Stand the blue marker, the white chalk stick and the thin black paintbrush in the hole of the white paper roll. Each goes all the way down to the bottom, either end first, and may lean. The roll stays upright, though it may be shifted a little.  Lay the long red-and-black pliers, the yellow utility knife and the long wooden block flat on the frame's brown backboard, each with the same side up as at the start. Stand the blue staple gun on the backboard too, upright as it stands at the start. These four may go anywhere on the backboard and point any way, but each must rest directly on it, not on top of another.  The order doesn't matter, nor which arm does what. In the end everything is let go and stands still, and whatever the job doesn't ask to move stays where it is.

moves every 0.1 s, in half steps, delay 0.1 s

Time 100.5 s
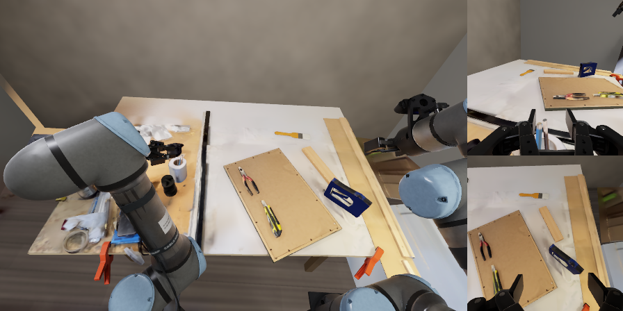C548 R611620361503588547600499496087 L440681413594523525527493404046

L469488491496502510500
L391454471490504535500
L310420446482502562500
L283406440481498572500
L322422448485496560500
L378446463489496543500
L430468479494496523500
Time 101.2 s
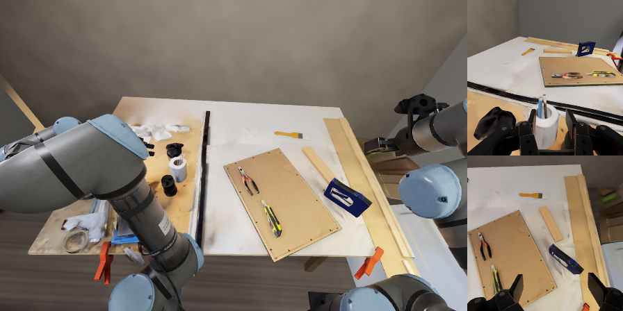C548 R611620361503588547600499496087 L418672407585547521528493404046

L463482488498498512500
L481490495499498506500
L490492498
L494494499
L498496500
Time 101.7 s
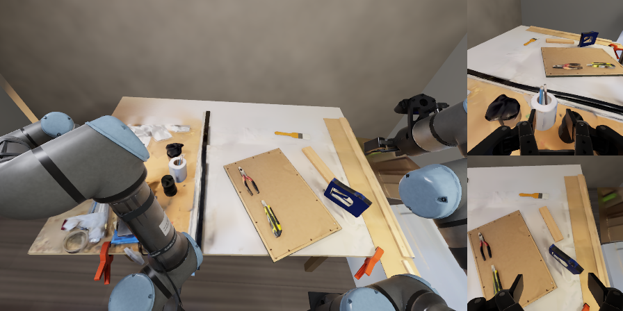C548 R611620361503588547600499496087 L412669404581554522530493405046

hold
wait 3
R499502506
R496508524496498497500
R492518549492494497500
R487532583487490494500
